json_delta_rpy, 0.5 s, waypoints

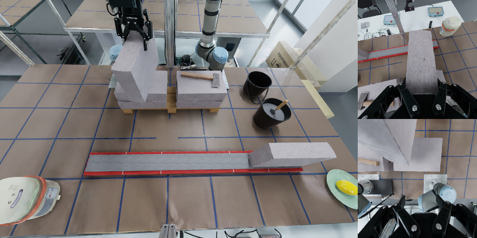R 82 -180 418, 0 0 -100, 2 -100 0, 89. L 344 -136 485, 40 -5 -91, -18 -98 -2, 76. Camera 890 13 829, -50 5 -86, 3 100 4

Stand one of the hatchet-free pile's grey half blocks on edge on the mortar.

{"right": {"position": {"x": 0.0, "y": 0.0, "z": -0.2}}, "left": {"position": {"x": 16.2, "y": 4.7, "z": 16.3}, "rotation": {"roll": -0.6, "pitch": -0.5, "yaw": 11.1}, "grip": 0.57}}
